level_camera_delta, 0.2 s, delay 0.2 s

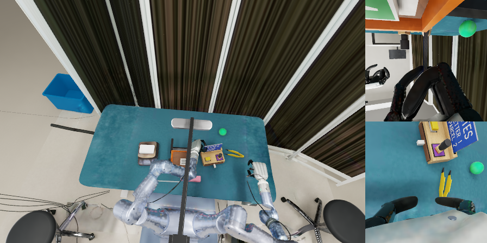R 441 1165 397, -42 81 41, 7 -42 90, 28, tips -10 94 117, -24 119 144, -25 78 85, -39 80 71, -56 81 63. L 190 1215 563, 95 26 17, -17 0 99, 5, tips 27 97 112, 53 107 136, 40 78 77, 54 79 64, 69 81 54. Camera 1346, 1 84 54, 100 -2 0

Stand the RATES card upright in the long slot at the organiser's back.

R500500500500500500507t500500500i500500500 L500500500500500500530t503497507i501512504
